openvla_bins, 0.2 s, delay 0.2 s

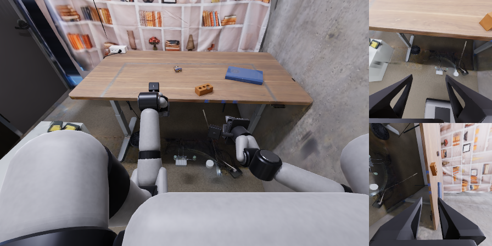R 173 -6 602, -16 -45 88, 14 -89 -44, 34. L -130 -57 703, -8 3 100, 100 -4 8, 73. Base. Camera 541, 0 -69 -72

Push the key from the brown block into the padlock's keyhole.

126 121 123 136 131 121 99 130 127 127 128 127 127 208 128 128 128
